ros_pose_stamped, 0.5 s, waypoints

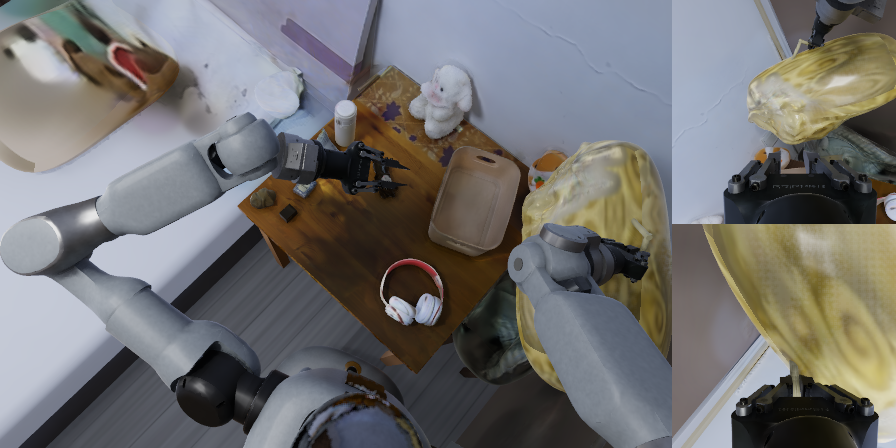R 493 -360 530, 54 -67 -51, 41 74 -54, 10. L 452 82 545, 42 -80 -43, -88 -24 -41, 27. Camera 87 54 1268, 30 14 -94, 41 -91 0
right_pose: {position: {x: 0.4934, y: -0.3595, z: 0.5299}, orientation: {x: 0.094, y: 0.863, z: -0.351, w: 0.350}}
right_gripper: {position: 0.0097}
left_pose: {position: {x: 0.4517, y: 0.0816, z: 0.5448}, orientation: {x: 0.598, y: -0.596, z: 0.510, w: 0.163}}
left_gripper: {position: 0.0270}

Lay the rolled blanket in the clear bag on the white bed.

right_pose: {position: {x: 0.4793, y: -0.2738, z: 0.5483}, orientation: {x: -0.078, y: 0.847, z: -0.286, w: 0.442}}
right_gripper: {position: 0.0000}
left_pose: {position: {x: 0.4568, y: 0.0672, z: 0.5773}, orientation: {x: 0.592, y: -0.602, z: 0.511, w: 0.163}}
left_gripper: {position: 0.0257}
